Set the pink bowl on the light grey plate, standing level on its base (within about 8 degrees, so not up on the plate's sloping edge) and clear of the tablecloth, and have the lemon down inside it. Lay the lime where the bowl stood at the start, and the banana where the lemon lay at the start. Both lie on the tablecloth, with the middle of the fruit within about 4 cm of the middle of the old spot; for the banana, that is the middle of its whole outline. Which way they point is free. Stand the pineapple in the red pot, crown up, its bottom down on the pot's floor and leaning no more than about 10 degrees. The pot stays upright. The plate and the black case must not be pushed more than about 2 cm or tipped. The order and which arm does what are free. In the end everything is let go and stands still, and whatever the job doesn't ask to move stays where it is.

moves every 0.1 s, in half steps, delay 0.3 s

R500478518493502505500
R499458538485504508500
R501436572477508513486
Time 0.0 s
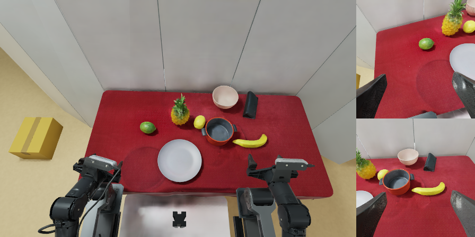C560 R579673309503545589600501497100 L433677308515559580596510475100

R500422599477510518486
R501436606480510517478
R501454602484510514485
R502468596485510512492
R503476569491508509500
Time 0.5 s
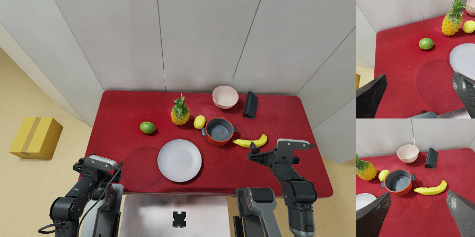C560 R578663324502562579599508491076 L433677308515559580596510475100

R502484571492506507486
R504490579492506507486
R504492592489508508493
R504492570495506506500
R504498570495508506488
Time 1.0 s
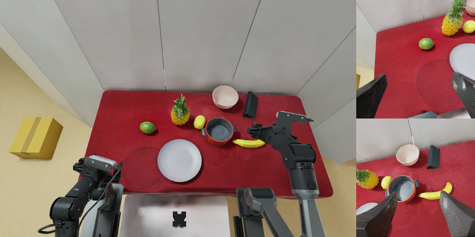C560 R578661338501569572598513486059 L433677308515559580596510475100

R505508577492508507488
R506508589491510509493
R504508570495506506500
R505514568495508506500
R505518573495508506500
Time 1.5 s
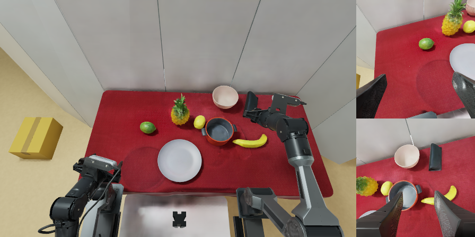C560 R578663353501576565597516481047 L433677308515559580596510475100

R506526584492510507500
R507518565495508506500
R506524562495508506500
R508530567493508505500
R507540578492508507500
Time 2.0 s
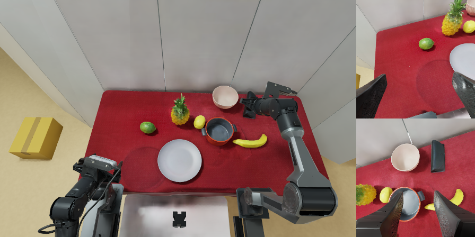C560 R579670366501581558595517475046 L433677308515559580596510475100

R507530560495506504500
R507534556495508504500
R507540560495508504500
R509550570495510506500
R508536554495506504500
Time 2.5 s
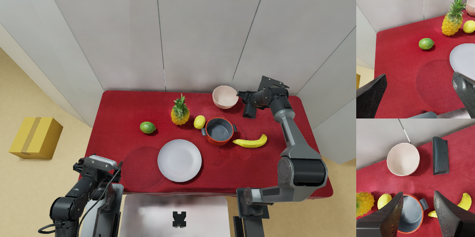C560 R579678377500585552594518470046 L433677308515559580596510475100

R508540549495508504500
R509546552495508504500
R508558558495510506500
R507544547495506504500
R508546545498506504500
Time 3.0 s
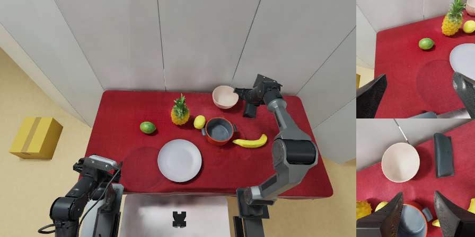C560 R579689387500589547592519465046 L433677308515559580596510475100

R507552547498508504500
R508560549495508504500
R508548540496508503500
R509540534498506504500
R508532531
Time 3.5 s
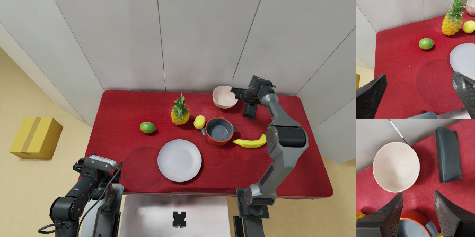C560 R580702395499591541590519461046 L433677308515559580596510475100

R509530530502504501500
R507526526
R507520522502504501500
R508514520
R506510519
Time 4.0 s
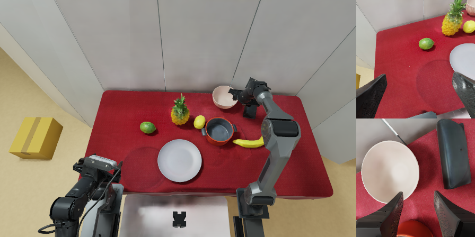C560 R580711399499592538589518458046 L433677308515559580596510475100

R508510520502504501500
R508510520
R507510517
R507506513
R508500511
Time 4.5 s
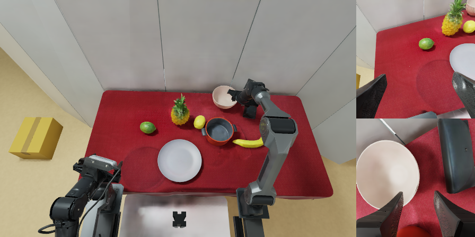C560 R580715401499593538589519457046 L433677308515559580596510475100

R508496511
R508494511
R508494511
R508496511
R507496508
R504498505
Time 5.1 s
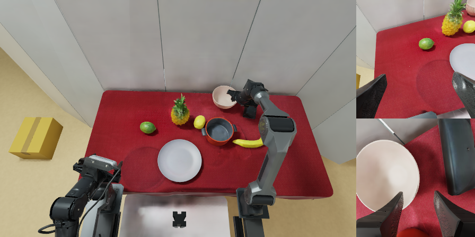C560 R580716402499593537588518457046 L433677308515559580596510475100

hold
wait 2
R500524513
R501546528
R501558532
R500560530
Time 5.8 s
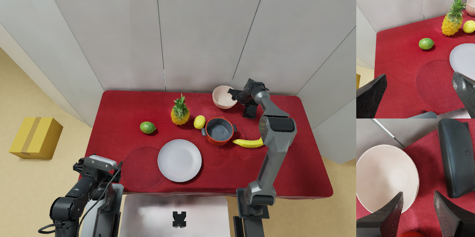C560 R581716403499592539588519456046 L433677308515559580596510475100

R500548522
R499538520
R499520511500500500460
R499508506500500500460
R499500502500500500468
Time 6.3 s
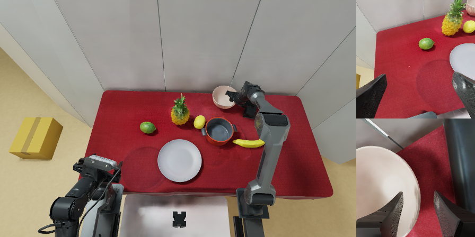C560 R581728408499593538588519456046 L433677308515559580596510475100

R499498502500500500488
R500498500500500500494
R498498499500500500494
R498498499500500500494
R498478486
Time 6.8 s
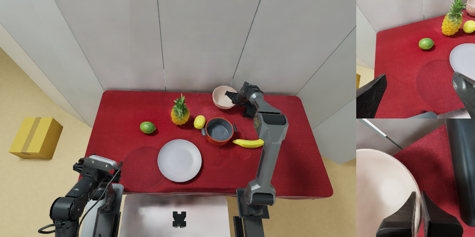C560 R581729409499592538588519456007 L433677308515559580596510475100

R499456475
R498436461
R499422454
R498444465
R499470479
R499492488
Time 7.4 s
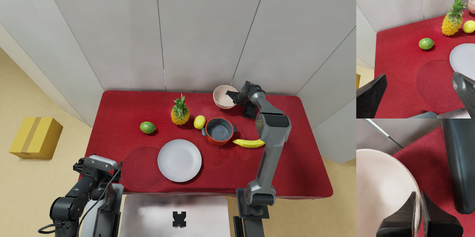C560 R581721405499592539588519456007 L433677308515559580596510475100

R499498488
R498498490
R498498490
R499496493
R499496497
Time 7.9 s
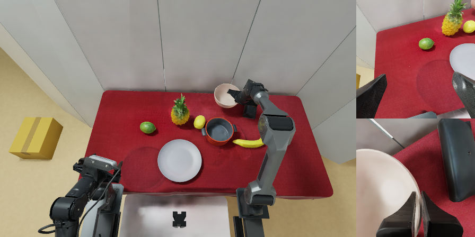C560 R581718403499592538588519456007 L433677308515559580596510475100

hold
hold
hold
R493486492500496500494
R483474485500492500494
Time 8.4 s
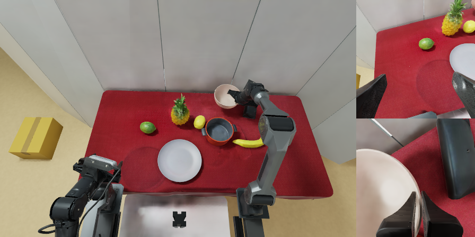C560 R581718403499592538588519456007 L433677308515559580596510475100

R458452460500480500494
R432436440500468500494
R421440434497462501494
R424450438497464501494
R429460441497466501494
R451478459498476499494
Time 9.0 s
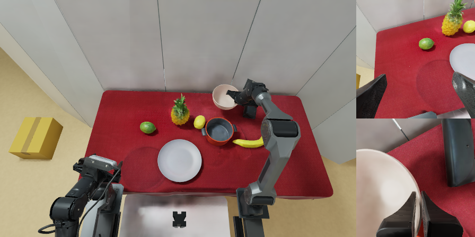C560 R574708395494592538592519466007 L433677308515559580596510475100

R450482458500476500494
R445482454500474500494
R435478444500470500494
R450482458499476502494
R448488457499476502494
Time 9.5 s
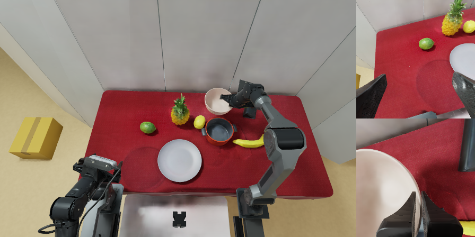C560 R562700383487593536597519485007 L433677308515559580596510475100

R443492450498472499494
R432492440498468499494
R447494454498476499494
R447498454499476502494
R443502450500472500494
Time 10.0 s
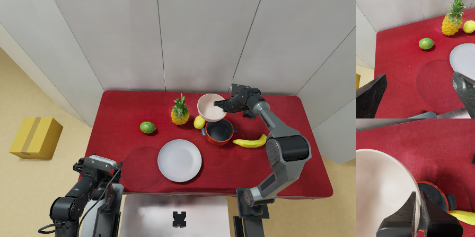C560 R553697374482593533598519500007 L433677308515559580596510475100

R432506440500468500494
R448504457500476500494
R447508459502476501494
R443512457502474501494
R433518447502468501494
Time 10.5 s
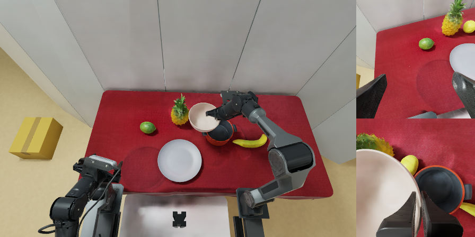C560 R542697363476593528597519517007 L433677308515559580596510475100

R448514462504476502494
R448520462504478502494
R445526458504476502494
R435532451504472502494
R451524463504478502494
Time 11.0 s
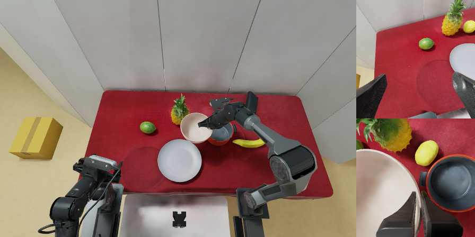C560 R533699354473593524593519531007 L433677308515559580596510475100

R452528466504480502494
R450538463504478502494
R442548456502474501494
R455540465502480501494
R459550470500482500494
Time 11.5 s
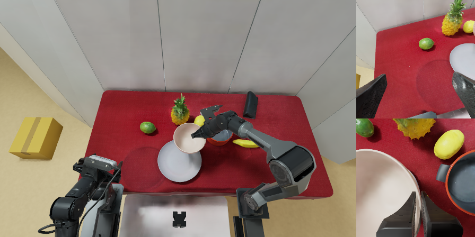C560 R524705345469593521587519545007 L433677308515559580596510475100

R461556471500484500494
R461560471500484500494
R468552474500486500494
R477546484502490501494
R484542492502494501494
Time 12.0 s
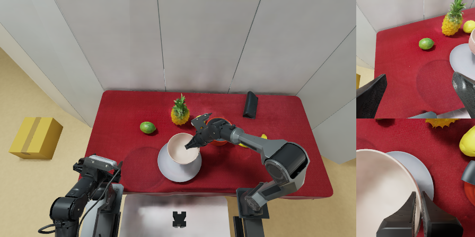C560 R516714338466593517581520555007 L433677308515559580596510475100

R488540494
R491532495
R493528496
R495528497
R495528497
